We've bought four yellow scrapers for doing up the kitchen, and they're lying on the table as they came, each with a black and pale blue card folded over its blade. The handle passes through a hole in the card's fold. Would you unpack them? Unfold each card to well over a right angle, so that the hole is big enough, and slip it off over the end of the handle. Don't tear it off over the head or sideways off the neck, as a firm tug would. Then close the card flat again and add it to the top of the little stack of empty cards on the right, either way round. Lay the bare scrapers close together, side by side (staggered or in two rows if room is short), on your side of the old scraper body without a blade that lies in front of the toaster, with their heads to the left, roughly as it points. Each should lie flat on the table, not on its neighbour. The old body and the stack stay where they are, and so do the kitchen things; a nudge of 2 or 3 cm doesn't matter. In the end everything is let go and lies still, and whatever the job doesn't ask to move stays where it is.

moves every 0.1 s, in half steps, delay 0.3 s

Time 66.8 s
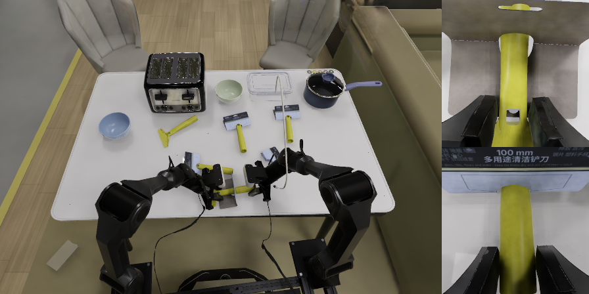C557 R528722345452587492487502599027 L501724342555583505513498401023

L494508502
L494510502
L494510502
L494508502
L494508502
L494508502
L494508502
L494508502
L494508502
L494508500
L496508500
L496506498
L496506498
L496506498
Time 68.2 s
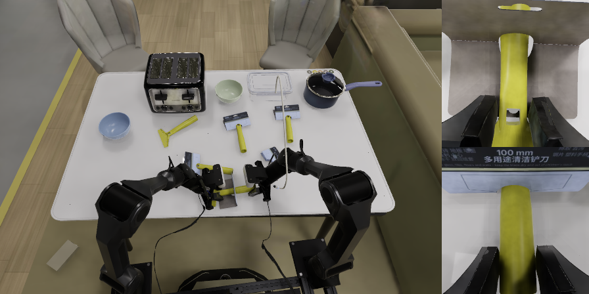C557 R528722345452587492487502599027 L501724342555583506513498401023

R498500498500500500518 L496506498
R500500498500500500518 L496506498
R500500500500500500516 L496506498
L496506498
R502500506500506500500 L496506498
R502500506500506498500 L496504498
